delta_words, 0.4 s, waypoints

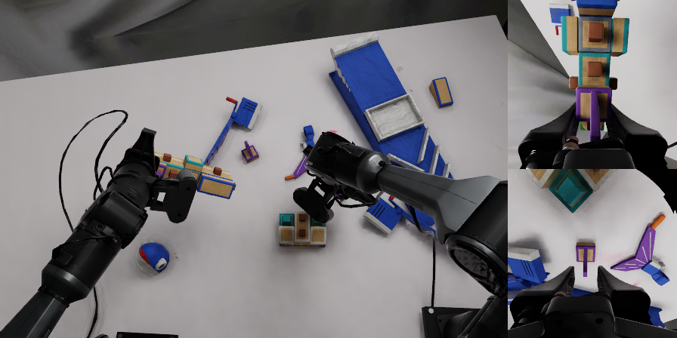R 102 773 315, 20 96 19, -69 0 73, 29. L -254 614 297, -14 72 68, -41 59 -70, 31. Camera 843, -9 91 41, 99 10 0

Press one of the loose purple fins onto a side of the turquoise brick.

R right 6 up 2 away 7 tipaway 1 close 1 L right 0 close 31
